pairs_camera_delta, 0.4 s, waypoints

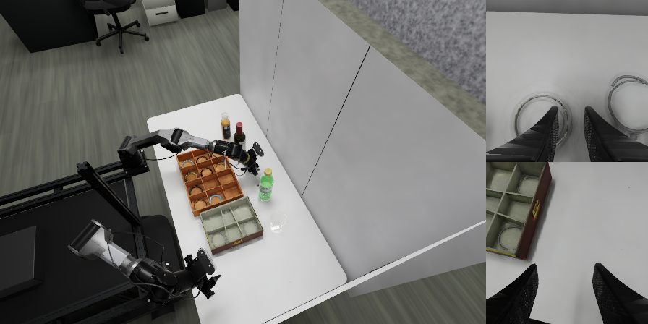R -103 366 870, 49 14 86, 59 68 -44, 50. L 64 25 1276, 45 34 83, 40 75 -52, 24. Camera 1133, 0 -55 -83

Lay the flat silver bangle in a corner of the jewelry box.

R: position x=+0 y=+0 z=+0 rotation rx=-0.1 ry=+0.0 rz=+0.0 grip=+1 | L: position x=-7 y=+27 z=+44 rotation rx=+0.4 ry=-3.0 rz=+0.4 grip=+1
